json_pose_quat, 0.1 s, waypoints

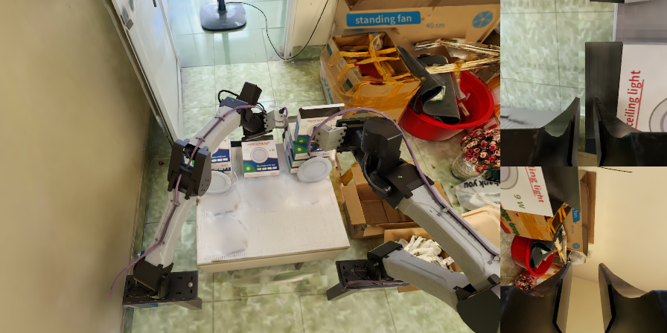R 343 -262 304, 96 5 -28, 29 -4 96, 29. L 507 -7 36, 22 -49 -84, -97 -2 -24, 14. Camera -131 41 896, 51 -1 -86, -6 -100 -2
{"right": {"position": [0.343, -0.262, 0.304], "rotation": [0.402, 0.567, 0.566, 0.443], "gripper": 0.029}, "left": {"position": [0.507, -0.007, 0.036], "rotation": [0.096, 0.664, -0.693, 0.264], "gripper": 0.014}}

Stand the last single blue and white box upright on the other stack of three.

{"right": {"position": [0.341, -0.262, 0.305], "rotation": [0.402, 0.566, 0.566, 0.444], "gripper": 0.030}, "left": {"position": [0.507, -0.006, 0.027], "rotation": [0.098, 0.663, -0.693, 0.263]}}
